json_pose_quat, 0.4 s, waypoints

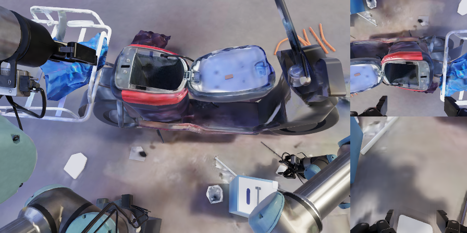R 456 -444 42, 0 52 -85, 99 -13 -7, 70. L 366 334 1048, 49 -1 -87, 1 100 -1, 87. Camera 93 28 1397, 41 16 -90, 17 -98 -9
{"right": {"position": [0.456, -0.444, 0.042], "rotation": [0.204, -0.729, -0.628, -0.178], "gripper": 0.070}, "left": {"position": [0.366, 0.334, 1.048], "rotation": [0.255, 0.002, 0.967, -0.006], "gripper": 0.087}}

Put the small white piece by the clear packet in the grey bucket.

{"right": {"position": [0.466, -0.463, 0.042], "rotation": [0.298, -0.494, -0.802, -0.154]}}
